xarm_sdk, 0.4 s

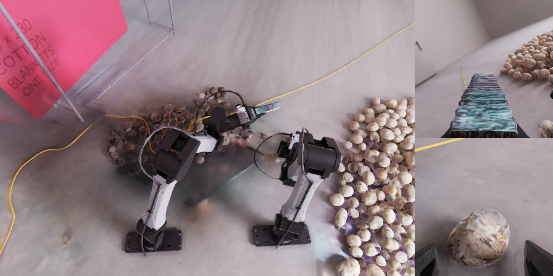R 385 -358 21, 88 -29 -37, -31 -95 0, 69. L 412 -191 216, 27 -95 15, -86 -31 -40, 23. Camera -166 25 929, 55 0 -84, -4 -100 -2
right.set_servo_cartesian([384.7, -358.0, 20.7, 180.0, -68.6, -18.1])
right.set_gripper_position(594)
left.set_servo_cartesian([412.3, -191.2, 216.3, -69.6, -64.7, 177.5])
left.set_gripper_position(196)

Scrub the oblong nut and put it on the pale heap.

right.set_servo_cartesian([397.6, -361.6, 24.2, 180.9, -70.0, -19.1])
left.set_servo_cartesian([412.6, -191.1, 216.4, -69.5, -64.7, 177.5])
left.set_gripper_position(0)
